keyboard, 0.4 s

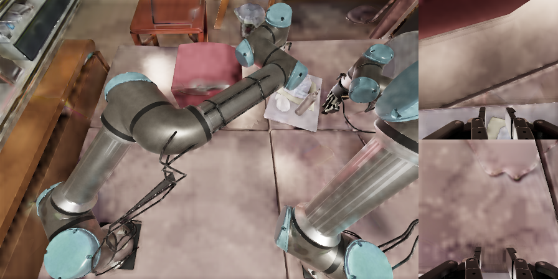R 534 737 507, -2 100 1, -34 0 -94, 36. L 259 635 610, 20 97 15, 34 -21 92, 30. Camera 754, -2 90 43, 100 2 0

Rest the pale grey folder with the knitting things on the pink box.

R> f2 x1 L> x30
